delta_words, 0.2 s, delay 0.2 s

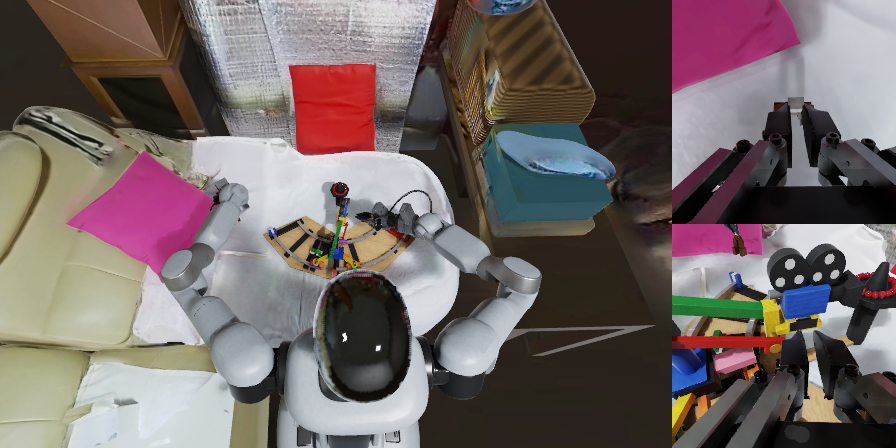R 80 1201 678, -81 44 39, 46 5 89, 11. L -445 1269 735, -31 90 32, 79 5 61, 12. Camera 1396, 0 88 47, 100 1 0

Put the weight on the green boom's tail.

R left 6 up 19 away 7 tipnear 2 ccw 4 tipright 5 open 42 L up 1 tipaway 0 close 12
